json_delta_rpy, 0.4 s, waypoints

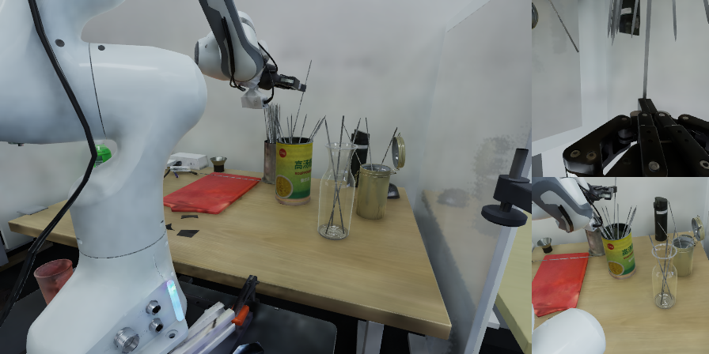R 670 -11 384, 79 -56 -25, 58 82 0, 3. Camera -218 -335 386, 85 43 -31, 45 -89 0

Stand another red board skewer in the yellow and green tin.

{"arm": {"position": {"x": -4.6, "y": 9.2, "z": -70.3}, "rotation": {"roll": -0.4, "pitch": -0.5, "yaw": 0.3}, "grip": 0.00}}
